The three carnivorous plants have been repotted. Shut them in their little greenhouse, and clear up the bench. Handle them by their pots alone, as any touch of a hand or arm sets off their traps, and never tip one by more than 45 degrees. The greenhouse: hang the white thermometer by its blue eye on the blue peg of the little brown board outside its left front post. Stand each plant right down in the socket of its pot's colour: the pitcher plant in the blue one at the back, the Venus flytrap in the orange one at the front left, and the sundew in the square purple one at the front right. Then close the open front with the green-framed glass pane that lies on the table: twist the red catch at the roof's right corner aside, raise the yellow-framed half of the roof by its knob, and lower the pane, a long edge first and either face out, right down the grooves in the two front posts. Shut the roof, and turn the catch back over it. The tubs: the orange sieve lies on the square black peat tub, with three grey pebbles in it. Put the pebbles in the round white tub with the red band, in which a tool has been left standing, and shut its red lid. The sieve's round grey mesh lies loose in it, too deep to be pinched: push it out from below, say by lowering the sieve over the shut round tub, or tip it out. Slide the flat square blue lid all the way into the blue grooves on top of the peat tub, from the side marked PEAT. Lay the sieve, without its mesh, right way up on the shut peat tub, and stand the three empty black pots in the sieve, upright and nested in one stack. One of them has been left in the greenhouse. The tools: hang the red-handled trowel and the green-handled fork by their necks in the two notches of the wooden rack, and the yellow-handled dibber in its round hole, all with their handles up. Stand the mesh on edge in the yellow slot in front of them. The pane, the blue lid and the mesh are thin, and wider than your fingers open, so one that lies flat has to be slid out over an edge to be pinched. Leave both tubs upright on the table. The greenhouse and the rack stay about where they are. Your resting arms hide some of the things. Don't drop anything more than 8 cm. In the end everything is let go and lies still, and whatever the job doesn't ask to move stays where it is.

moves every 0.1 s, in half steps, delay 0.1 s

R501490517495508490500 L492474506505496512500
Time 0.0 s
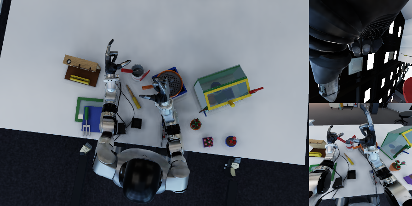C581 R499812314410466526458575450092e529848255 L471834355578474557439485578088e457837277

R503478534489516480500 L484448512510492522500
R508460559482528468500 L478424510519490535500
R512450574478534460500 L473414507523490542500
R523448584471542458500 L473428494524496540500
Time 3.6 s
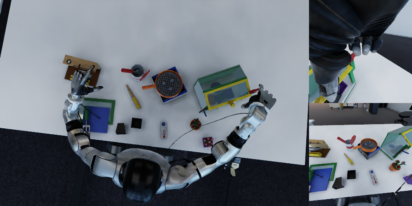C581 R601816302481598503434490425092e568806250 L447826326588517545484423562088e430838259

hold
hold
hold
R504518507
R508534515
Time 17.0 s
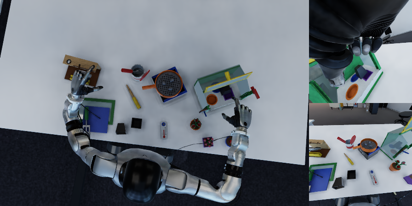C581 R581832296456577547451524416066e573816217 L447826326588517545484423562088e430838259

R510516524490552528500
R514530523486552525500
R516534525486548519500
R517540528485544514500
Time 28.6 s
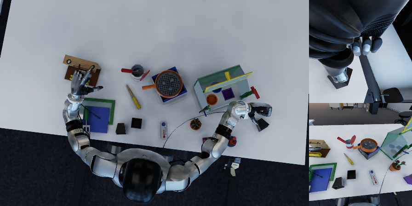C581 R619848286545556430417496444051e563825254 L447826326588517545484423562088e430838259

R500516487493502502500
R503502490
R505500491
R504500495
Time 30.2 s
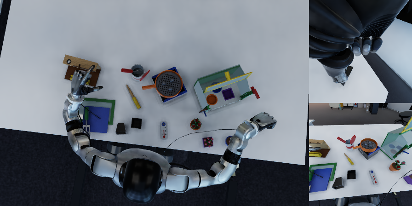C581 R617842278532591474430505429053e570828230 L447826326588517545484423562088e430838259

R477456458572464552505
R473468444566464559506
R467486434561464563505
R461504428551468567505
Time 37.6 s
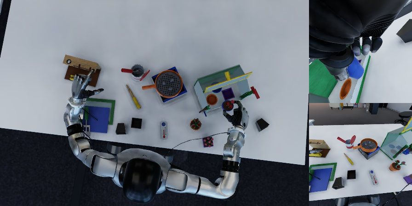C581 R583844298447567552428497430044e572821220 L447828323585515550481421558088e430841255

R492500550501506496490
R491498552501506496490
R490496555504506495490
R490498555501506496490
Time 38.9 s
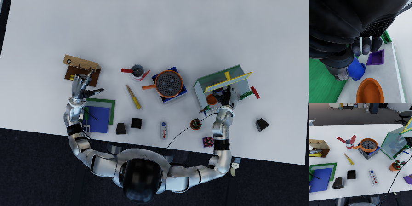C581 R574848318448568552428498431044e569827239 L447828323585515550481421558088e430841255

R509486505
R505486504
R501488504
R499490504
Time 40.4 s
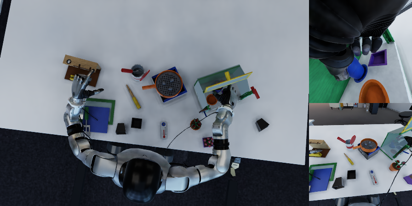C581 R574847319448566554428500431044e569828240 L447828323585515550481421558088e430841255

R502514501
R500512500
R500508500
R501508498
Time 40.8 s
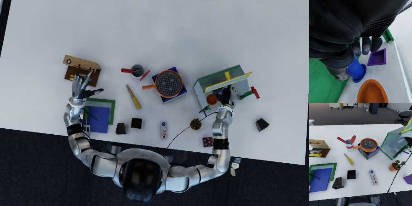C581 R575848319448566554428500431044e568828240 L447828323585515550481421558088e430841255

R501506498
R500506500
R500504500
hold
hold
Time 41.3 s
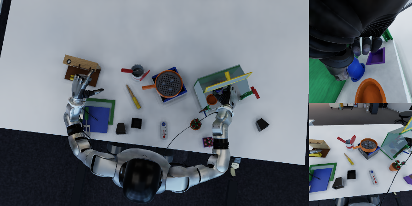C581 R575849319448567554427499431044e568829240 L447828323585515550481421558088e430841255

R500506500
R500514500
R500512500
R502508501
R500504500500500500514
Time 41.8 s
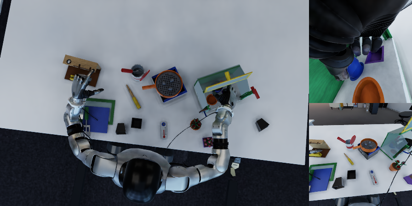C581 R575850319448567554427499431044e568829240 L447828323585515550481421558088e430841255

R500504500500500500514
R500502500500500500511
R501504498498500499505
hold
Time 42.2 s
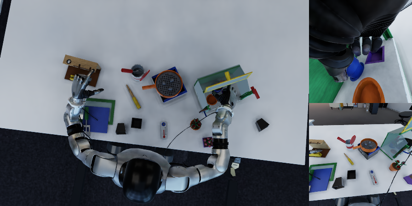C581 R575850319448567554428500431050e568829240 L447828323585515550481421558088e430841255

hold
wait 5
R509502484
R520504466
R524500459
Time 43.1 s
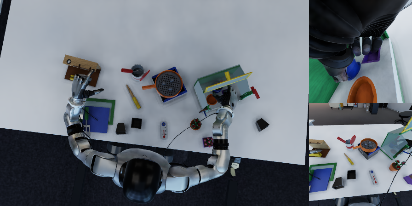C581 R576852317450569553427499432050e569829239 L447828323585515550481421558088e430841255

R522492461505496504500
R516488451504490516500
R512482439500484527500
R513470412496468534500
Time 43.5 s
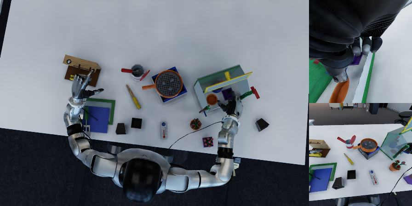C581 R581854307446568550429495430050e571827230 L447828323585515550481421558088e430841255

R514456394495454538500
R515456384494444527507
R515450386498438514507
R508460392501436496507
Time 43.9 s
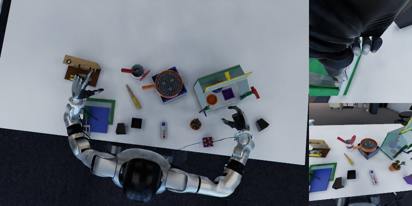C581 R584850288423559526453476415053e572821221 L447828323585515550481421558088e430841255

R501474396501438488505
R483488408508444488500
R470500416513450491500
R455508439520464504500
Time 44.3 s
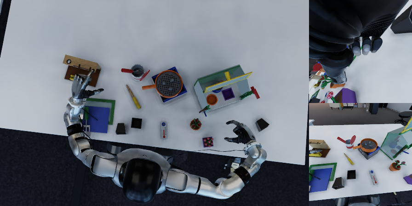C581 R582847270422562496487477404057e572820218 L447828323585515550481421558088e430841255

R448510456526474512500
R455508475525484516500e485536473
R465502486523490515500e485534481
R485498496514498508500
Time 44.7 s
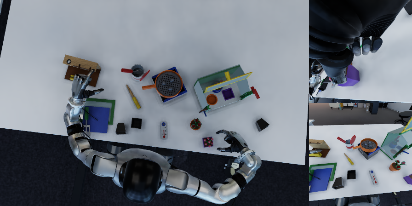C581 R574850262419558490503488401057e570824213 L447828323585515550481421558088e430841255

R495496496
hold
hold
hold
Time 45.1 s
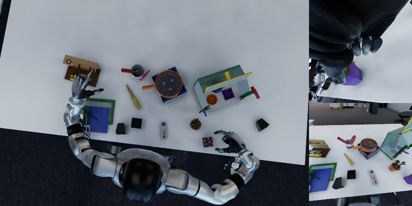C581 R573850262418557491505491400057e569826213 L447828323585515550481421558088e430841255

hold
hold
hold
hold
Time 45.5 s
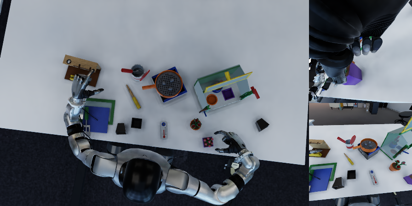C581 R573850262418556492504491400057e569826212 L447828323585515550481421558088e430841255

hold
hold
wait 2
R488510499
R475518499
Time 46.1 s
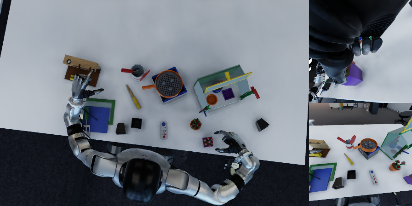C581 R572850262417556493504492400057e569826212 L447828323585515550481421558088e430841255

R465526498
R463528500
R467526499
R471522500
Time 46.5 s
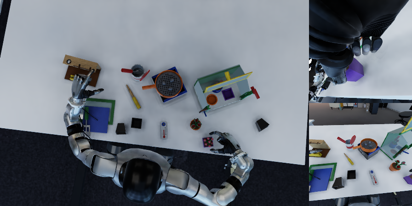C581 R567854261417556493504492400057e568827209 L447828323585515550481421558088e430841255

R484514499
R492508500
R498506499498498499460
R498506499498498499460
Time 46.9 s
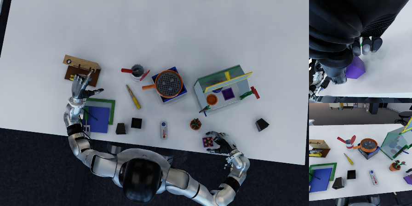C581 R564855261418556493504493400048e567827207 L447828323585515550481421558088e430841255

R499506498498500501464
R501508498498500501464
R501506498498500501464
R501506498
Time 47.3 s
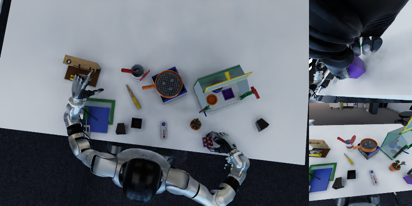C581 R564855262418556492505493400040e567827208 L447828323585515550481421558088e430841255

R501506496
R501506498
R501506498
R499506498
R501506498
R501506498
R501506496
R499486498
R499466498
R505458512501516502490
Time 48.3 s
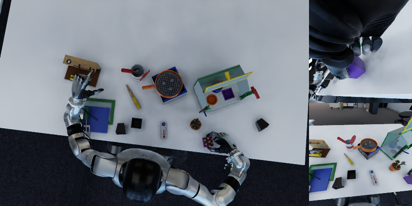C581 R564855261418556491505491401040e567826207 L447828323585515550481421558088e430841255

R514454531509532505490
R531456553513554504490
R544452569514568502490
R559452584515576498490
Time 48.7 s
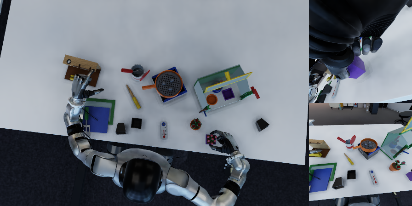C581 R568850265417555510482491402040e567821203 L447828323585515550481421558088e430841255

R569454591514578496490
R576466595512580493490
R579478594510582493490e516510538
R568496580503582497490e516518546
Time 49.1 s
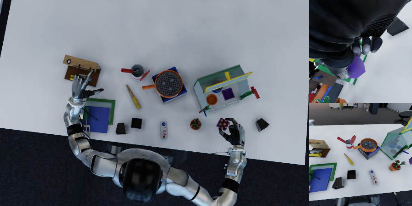C581 R580843281434555551439501421040e568818204 L447828323585515550481421558088e430841255

R559504569500580500490
R542514550492572506490
R531512538491564508490
R519520520486554513490
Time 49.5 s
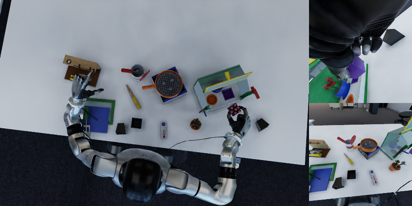C581 R589842294465553577410502458040e571822214 L447828323585515550481421558088e430841255

R514510517488544511490
R505508518492528506490
R497510524493518502490
R494508536496508499490
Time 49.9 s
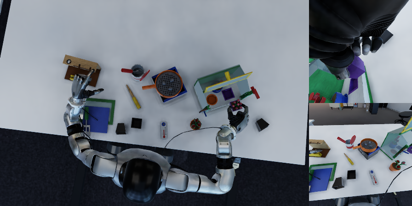C581 R590844298480555581402494480040e571827224 L447828323585515550481421558088e430841255

R489506545
R488508549
R489508553500502494490
R491504545
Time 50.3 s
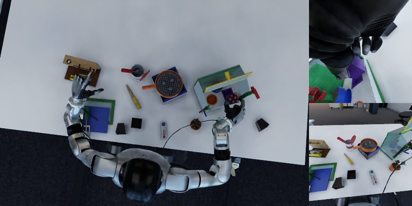C581 R587846306480556580402491482040e570829232 L447828323585515550481421558088e430841255

R496500534502502494490
R501494519502502494490
R501488511504502495490
R502484507504500495490
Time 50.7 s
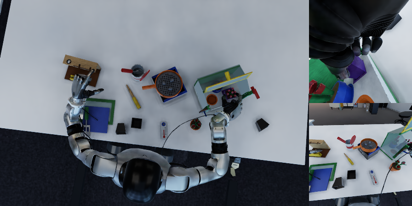C581 R586849310481557580402492483040e568831237 L447828323585515550481421558088e430841255

R502482507504500495490
R502484507506500495490
R502484507506500495490
R500486506
